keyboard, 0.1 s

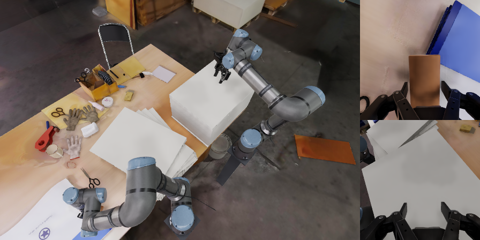R 251 965 907, -31 92 -25, -31 15 94, 76. L -544 1316 163, -4 100 -7, -27 -8 -96, 75. Camera 1351, 0 85 52, 100 0 0

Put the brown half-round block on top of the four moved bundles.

R> x1 L> x40
